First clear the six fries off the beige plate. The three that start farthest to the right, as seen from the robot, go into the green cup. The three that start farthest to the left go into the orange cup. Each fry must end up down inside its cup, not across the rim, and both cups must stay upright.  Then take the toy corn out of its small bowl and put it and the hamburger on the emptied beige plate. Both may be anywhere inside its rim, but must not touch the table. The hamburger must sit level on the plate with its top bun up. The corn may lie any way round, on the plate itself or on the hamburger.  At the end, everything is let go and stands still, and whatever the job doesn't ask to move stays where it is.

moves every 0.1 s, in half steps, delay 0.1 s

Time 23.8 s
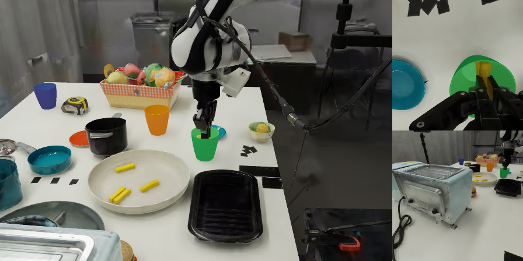C527 R506627481499600500465499406008e559491402

R497510512
R497508512
R497508512
R497508512
R497508512
R497506512
R496504509
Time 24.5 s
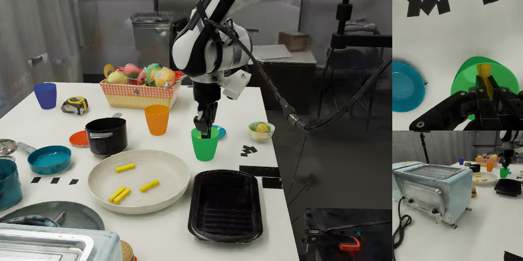C527 R507629482499600500465499406008e559492402

R495502506
R494500504
hold
hold
hold
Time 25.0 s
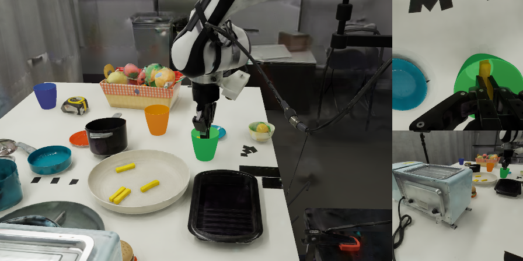C527 R506629483498600500465500406008e559493403

R504500497
R504500497
R504500497
R504500497
R504500497
R504498497
R504498497
R504498497500500500517
R504498497500500500517
R504498497500500500517
R504498497500500500509
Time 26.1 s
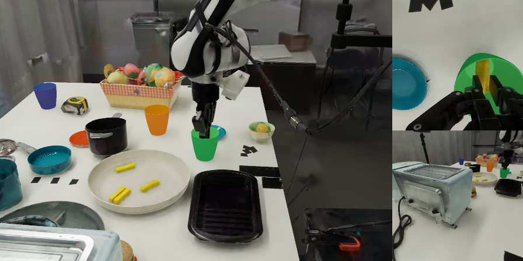C527 R506629483498600500465500406021e559493403

R504498497
hold
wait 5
R500478500
R500460500
R495416497501492498500
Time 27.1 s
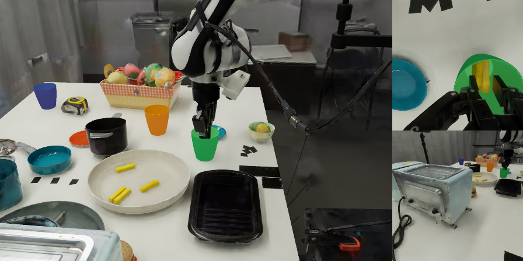C527 R506628483498600500465500406026e560492402

R489380490501486498500
R446388470505466498500
R404410450508450497500
R368458433511432496500
R349496427512422497500
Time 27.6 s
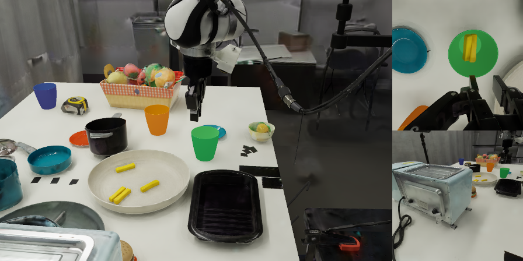C527 R497610479496600502480501402026e563485397

R341526434515416496500
R339542448517416497500
R344564464518422500500
R351582474517428501500
R378584487514446502500
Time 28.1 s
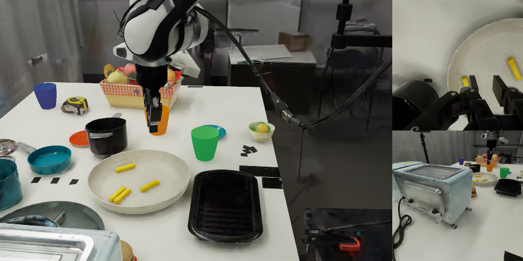C527 R470612462494600506530507405026e556489393

R398578496513460502500
R422562505511472501500
R436546510509480500500
R452530513508488502500
R463520513506492501500
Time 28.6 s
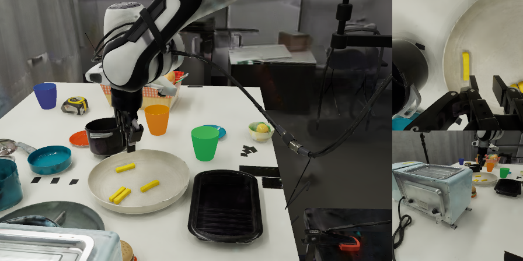C527 R457622458492599508550511414026e548499395

R472516513506494501500
R477514511506496501500
R480514510504496500500
R482514509504496500500
R483514508
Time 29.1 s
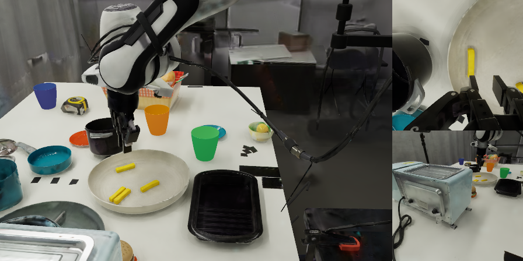C527 R454623459492599509551512415026e547501395

R488512506
R492506503
R496502503
hold
R500496500
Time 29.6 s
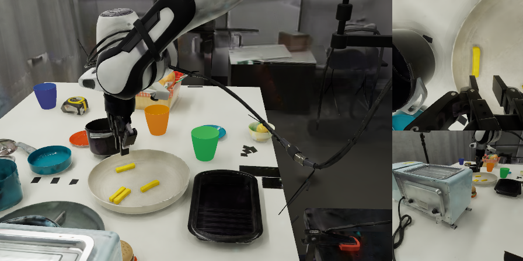C527 R453625460492599510553513416026e546504396

R503496499
R503498499
R504498497
R504498497
R504498497
R504498497
R504498497
R505508503
R507516508
R507538514
R505558518
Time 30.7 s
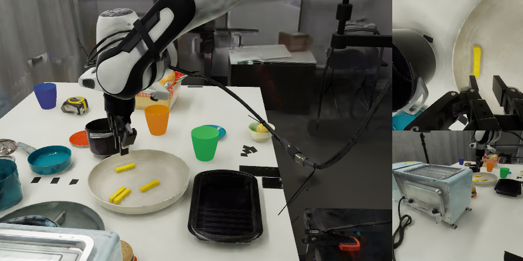C527 R453625460491599510552513416026e546505396

R500572518500498500500
R496576518
R491564515
R488550516
R490534513
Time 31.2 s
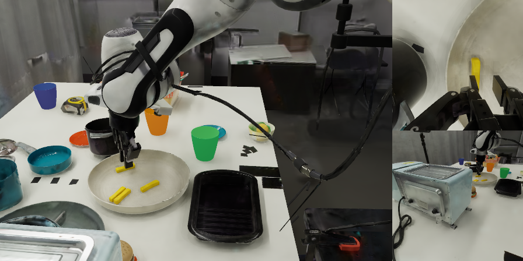C527 R454636461492599510552513415026e544510398

R492524512
R493516510
R493510510
R493508510
R493506510
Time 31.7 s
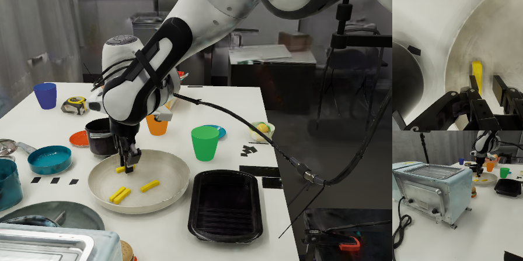C527 R454639461492599510552513416026e543513398

R494506508
R496506505
R496504503
hold
hold
